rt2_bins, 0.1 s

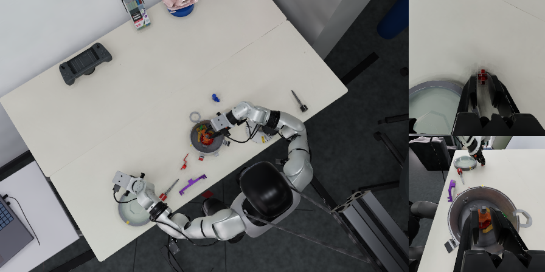R 298 5 109, 5 86 -51, 100 -5 1, 18. L 340 358 19, 54 30 -79, 54 -84 5, 16. Camera 76 163 1440, 17 -10 -98, -56 -83 -1

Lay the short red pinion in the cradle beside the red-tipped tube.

0 128 128 128 128 128 128 196 129 122 131 122 127 125 255
